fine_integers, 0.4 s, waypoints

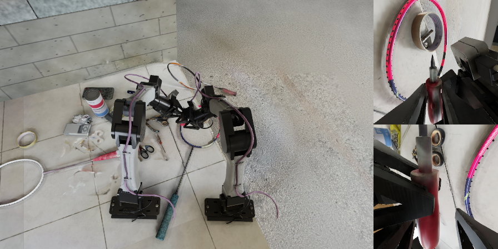R 359 13 85, -2 76 -65, -2 -65 -76, 48. L 404 10 100, -2 -80 -60, 2 -60 80, 18. Camera -176 -6 970, 51 0 -86, 2 -100 2
35896,1256,8472,-22818,109,362,4769,40398,1046,10018,22202,110,-345,1798

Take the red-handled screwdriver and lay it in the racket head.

36246,973,8685,-22801,241,218,4792,40732,1953,9371,22707,20,-99,0
